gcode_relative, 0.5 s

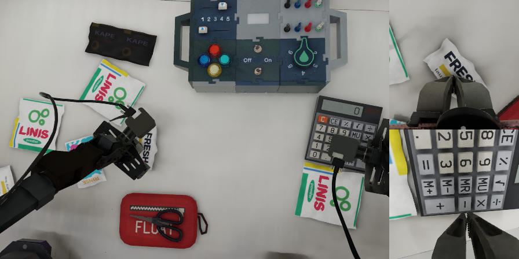R 336 -487 54, 20 -8 -98, 96 -20 21, 0. L 327 61 38, 13 -14 -98, -71 -71 1, 0. Camera 297 -187 860, 9 13 -99, 4 -99 -13

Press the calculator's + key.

T1 G91 G1 X-33.6 Y19.4 Z-32.3 A4.1 B6.6 C1.1 S0.0
T2 G91 G1 X0.2 Y-0.2 Z1.0
